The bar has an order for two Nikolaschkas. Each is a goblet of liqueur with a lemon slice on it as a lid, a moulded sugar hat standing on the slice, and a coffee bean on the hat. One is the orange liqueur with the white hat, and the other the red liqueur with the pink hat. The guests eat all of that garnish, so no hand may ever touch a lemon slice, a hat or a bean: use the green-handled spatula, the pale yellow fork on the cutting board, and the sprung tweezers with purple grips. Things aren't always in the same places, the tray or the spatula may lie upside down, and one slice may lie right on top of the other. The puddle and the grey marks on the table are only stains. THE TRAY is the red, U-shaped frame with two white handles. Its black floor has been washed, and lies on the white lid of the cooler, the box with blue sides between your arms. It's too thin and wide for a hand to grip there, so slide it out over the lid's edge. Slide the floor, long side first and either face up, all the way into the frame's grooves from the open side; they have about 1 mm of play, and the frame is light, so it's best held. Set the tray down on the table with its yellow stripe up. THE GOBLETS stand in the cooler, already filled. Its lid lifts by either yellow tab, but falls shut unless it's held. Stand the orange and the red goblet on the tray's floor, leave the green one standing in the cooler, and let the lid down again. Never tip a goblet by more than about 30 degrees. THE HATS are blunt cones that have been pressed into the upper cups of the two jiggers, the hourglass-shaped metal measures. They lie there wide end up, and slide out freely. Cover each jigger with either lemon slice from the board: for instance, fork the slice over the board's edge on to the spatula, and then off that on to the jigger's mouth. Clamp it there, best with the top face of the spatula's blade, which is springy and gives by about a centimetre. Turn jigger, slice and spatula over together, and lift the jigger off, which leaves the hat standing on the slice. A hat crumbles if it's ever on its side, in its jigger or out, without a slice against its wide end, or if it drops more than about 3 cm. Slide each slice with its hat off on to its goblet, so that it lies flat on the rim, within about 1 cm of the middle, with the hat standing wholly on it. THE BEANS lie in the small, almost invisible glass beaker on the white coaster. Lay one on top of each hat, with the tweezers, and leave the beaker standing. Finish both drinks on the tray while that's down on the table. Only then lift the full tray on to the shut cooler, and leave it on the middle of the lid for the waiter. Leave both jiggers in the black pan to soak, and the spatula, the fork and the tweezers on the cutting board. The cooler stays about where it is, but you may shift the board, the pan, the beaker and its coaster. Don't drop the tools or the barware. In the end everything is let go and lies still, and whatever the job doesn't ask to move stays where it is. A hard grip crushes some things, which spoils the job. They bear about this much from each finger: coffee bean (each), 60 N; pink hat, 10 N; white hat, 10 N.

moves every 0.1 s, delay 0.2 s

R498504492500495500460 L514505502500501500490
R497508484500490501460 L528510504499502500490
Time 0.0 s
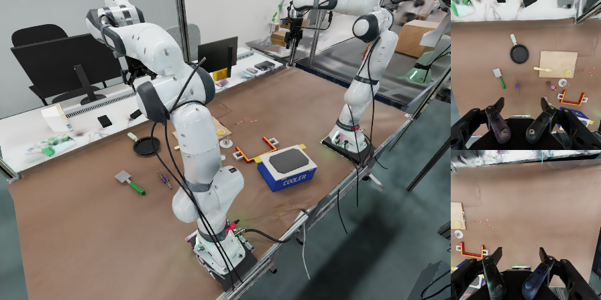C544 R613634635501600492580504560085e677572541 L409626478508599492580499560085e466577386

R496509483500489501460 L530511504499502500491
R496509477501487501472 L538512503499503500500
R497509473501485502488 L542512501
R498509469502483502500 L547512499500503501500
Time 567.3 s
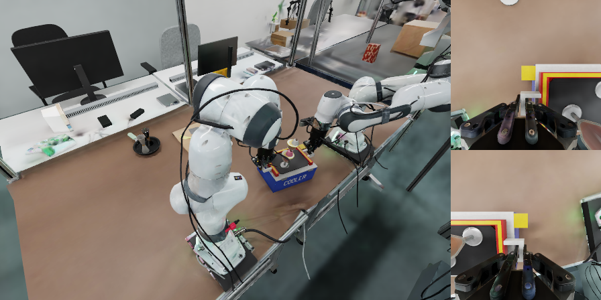C544 R618711463499600499593501537012e734613466 L548712435499600500593501537011e505569357

R503500503 L504499501
R503500503 L504499501
R503500503 L504499501
R503500503 L505499501
R503500503 L504499501
R503500503 L504499501
R502500502 L503499500
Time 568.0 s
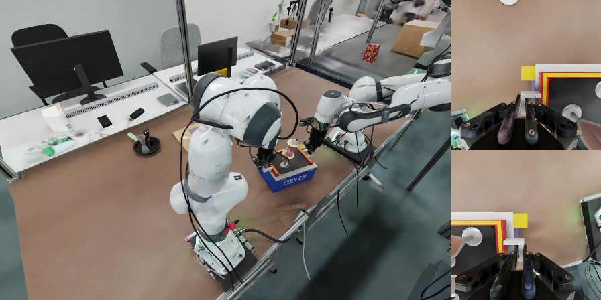C544 R618711463500600499593501537012e734612466 L548712435499600500593501537011e505569357

R501500502 L503499500
L502499500
L502499500
L502499500
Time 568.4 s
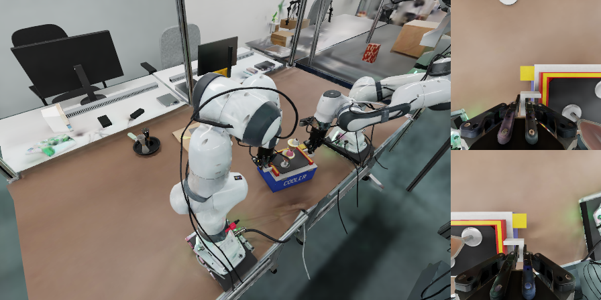C544 R619711463501600499593500537012e733611466 L549712436500600500593500537011e505569357

L502499500
L502499500
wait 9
R500500500501500501523 L501500499500501500522
R500500500501500501522 L501500499500501500522
R500500500501500501523 L500500499500501500522
R499499498500500501512 L497502497500500501513
R498498495 L491506494
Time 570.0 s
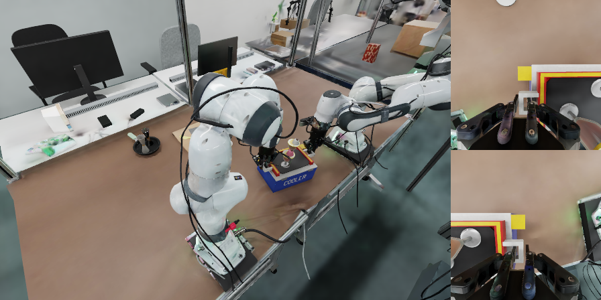C544 R619711465501600500593499537033e733611466 L551711437501600501593499536032e505569357

R498498494 L489507493
R498498494 L488507493
R498498494 L488507493
R498498494 L488507493
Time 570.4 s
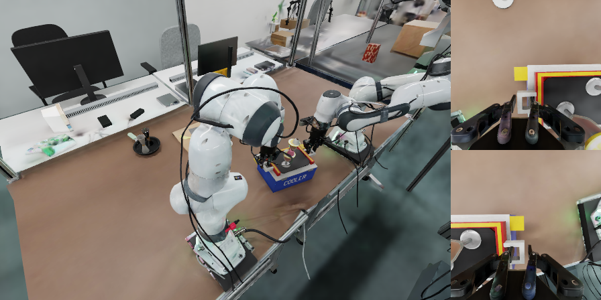C544 R619711465501600500593499537034e734611466 L552710437501600502593498536034e505569357

R497498494 L488507493
R496498495 L488507493
R496498496 L488507493
R495498497 L489507493
R495498497 L491505495
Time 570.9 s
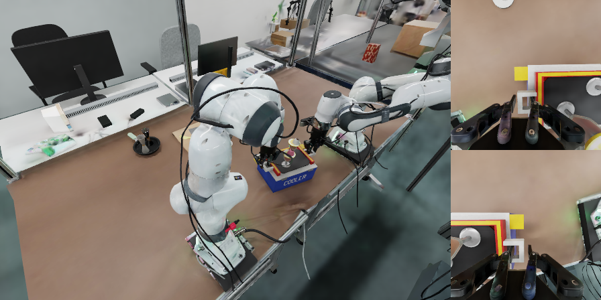C544 R620711464501600500593499537034e734611467 L551711437501600501593499536034e505569357

R495491497 L494495498
R495484497 L496486500
R496475497 L495478499
R499470498 L494469499
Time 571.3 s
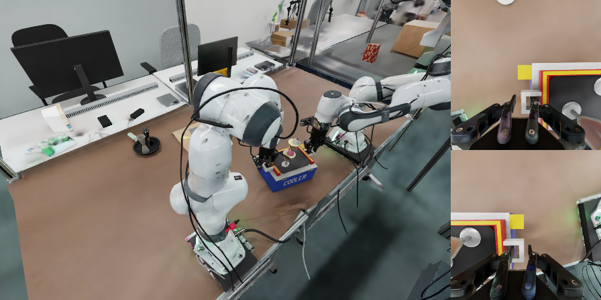C544 R619711464501600500593499537034e734611467 L550712435500600500593500536034e505569356

R510465501 L486461496
R519463505 L479455493
R526462509 L471452489503500501500
R531462514 L466452486503500501500
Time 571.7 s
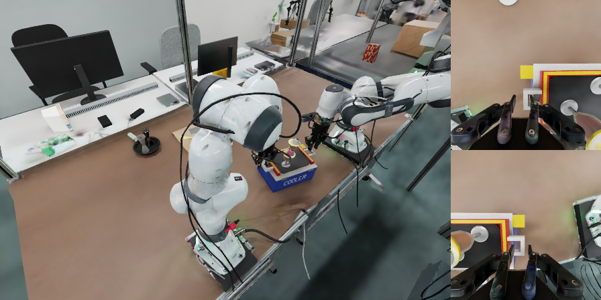C544 R621702464501600499592499538034e738610471 L548706435501600497593501537034e505570350

R532466517 L464456484504500501500
R530468517501501502500 L465460483504500501500
R520478514501502502500 L476471485504500500500
R510487511501502502500 L486481488503500499500
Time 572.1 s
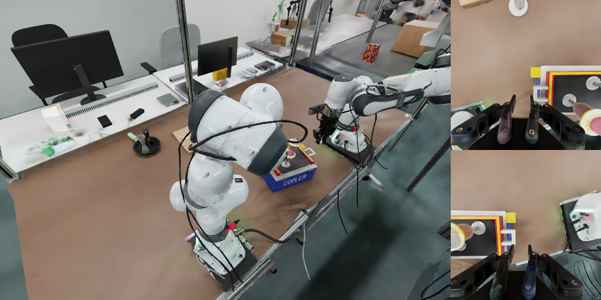C544 R630692466502600499592499539034e746612479 L539694433499600498593502537034e505572336

R503495509502502502500 L494490491
R500498508502502501500 L497494492
R500498507 L498495493
R500498506 L498495494
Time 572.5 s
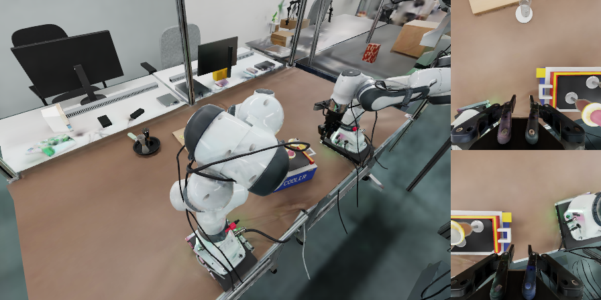C544 R632689468500600499592500539034e751615482 L536691431499600500593501537034e505574328

R500498506 L499495494
R500498506 L499495494
R500498506 L499495494
R499498505 L499495494
R499498504 L499494494
R498498503 L498494495
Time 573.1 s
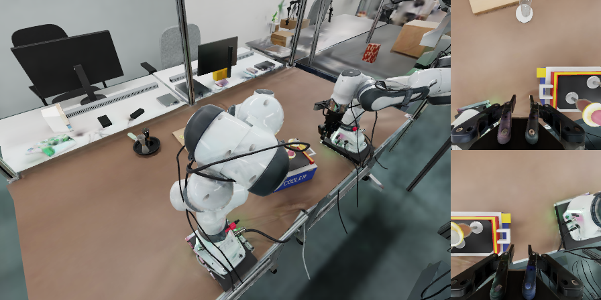C544 R633689468501600500592499538034e751616482 L536691431499600500593501537034e505574327

R498498502 L498495496
R498499501 L498496497
L498497497
L498497497
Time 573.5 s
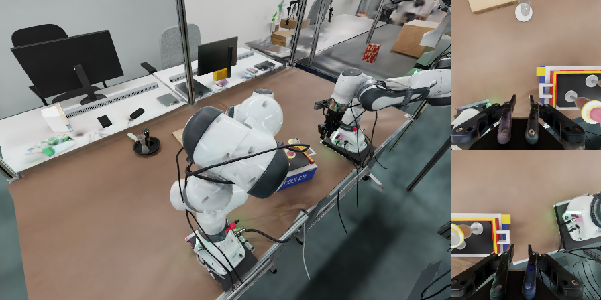C544 R633689469500600500593500538034e751617482 L536690430500600500593500537034e504574326

L499497497
L499497498
L499497498
L499498498
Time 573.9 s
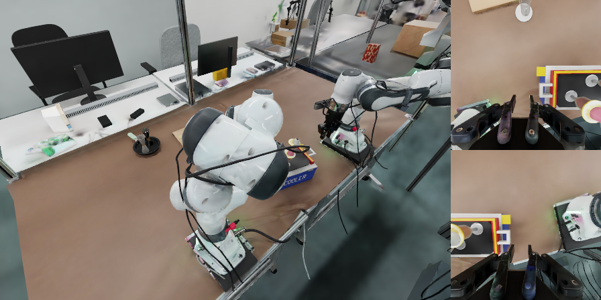C544 R633689469500600500593500538034e751617482 L535690430500600500593500537034e504574326

L499498498
L499498499
L499498499
L499498499
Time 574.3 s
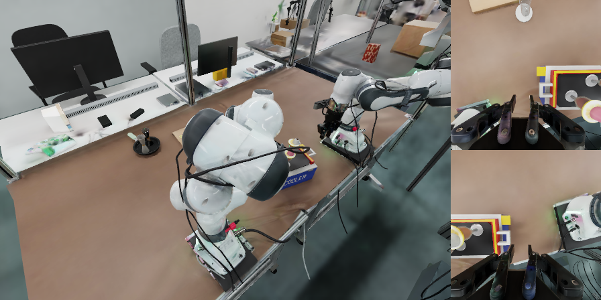C544 R632689469500600500593500537034e751617481 L535690430500600500593500537034e504575325

L499498499
L499498499
L499498499
L499498499
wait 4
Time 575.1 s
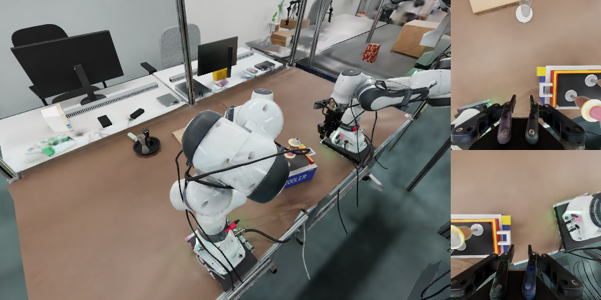C544 R632688469500600500593500537034e751617481 L535689430500600500593500537034e504575324

hold
hold
hold
hold
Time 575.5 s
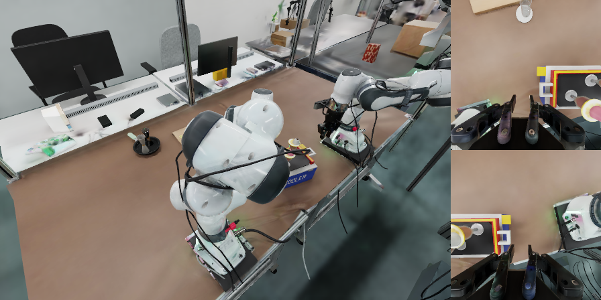C544 R632688469500600500593500537034e751617481 L535689430500600501593500537034e504575324

hold
hold
hold
hold
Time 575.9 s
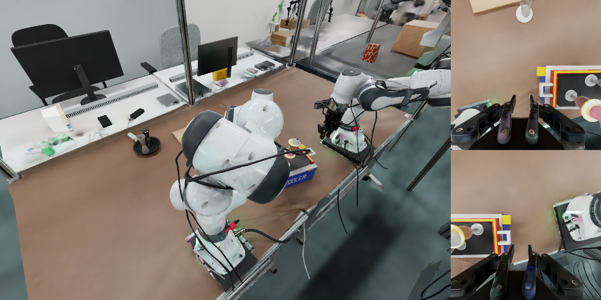C544 R632688469500600500593500537034e751617481 L535689430500600501593500537034e504575324

hold
hold
hold
hold
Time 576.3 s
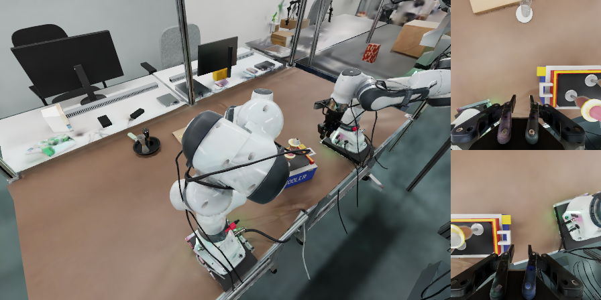C544 R632688469500600500593500537034e751617481 L535689430500600501593500537034e504575324

done
